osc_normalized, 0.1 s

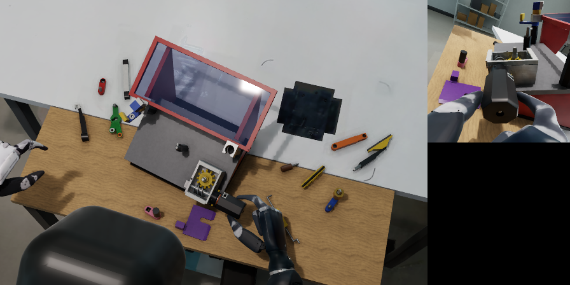R 382 -63 84, 26 94 -23, 91 -15 38, 38, tips 2 86 169, 1 143 182, -12 97 120, -32 101 120, -51 103 119. L 313 323 217, 53 -51 -68, 81 7 58, 42, tips -14 103 157, -14 166 162, 5 116 106, 20 117 104, 41 119 105. Camera -16 -147 1315, 39 13 -91, 31 -95 0

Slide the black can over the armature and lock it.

[0.001, 0.004, 0.000, 0.000, 0.000, 0.000, 1.00, 0.000, 0.000, 0.000, 0.000, 0.000, 0.000, 0.000, 0.000, 0.000, 0.000, 0.000, 0.000, 0.000, 0.000, 0.000, 0.000, 0.000, 0.000, 0.000, 0.000, 0.000, 0.12, 0.000, 0.000, 0.000, 0.000, 0.000, 0.000, 0.000, 0.000, 0.000, 0.000, 0.000, 0.000, 0.000, 0.000, 0.000]
